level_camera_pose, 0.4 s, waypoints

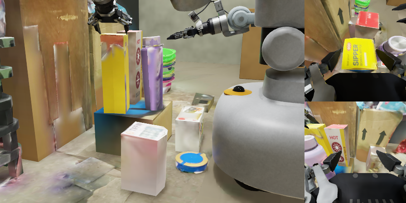R 70 109 1311, -95 27 16, 17 -1 99, 92. L -138 83 1123, 7 67 74, 100 0 -9, 92. Camera 529, 0 29 96, 100 0 0
R518527578405527516517499599092 L465521531507567574600500491092

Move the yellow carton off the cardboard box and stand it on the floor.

L465529530506567574600500492064
